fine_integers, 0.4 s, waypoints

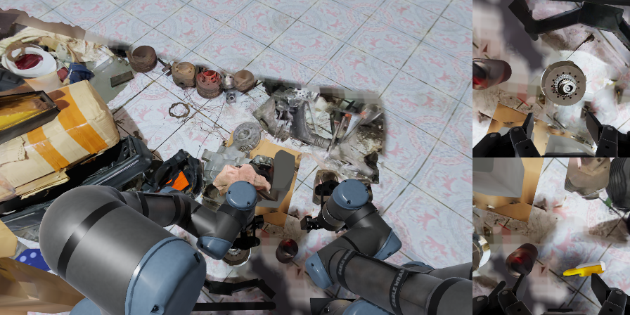R 284 -278 223, 0 0 -100, 0 -100 0, 88. L 283 -17 197, -1 0 -100, -14 99 1, 73. Camera -16 -6 1248, 48 1 -88, 2 -100 1
28433,-27833,22258,31390,28,-26,8760,28300,-1721,19657,2187,-31277,-75,7323

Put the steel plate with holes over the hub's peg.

28438,-27835,22283,31379,28,-21,8760,29380,-495,21996,2183,-31294,-59,8730
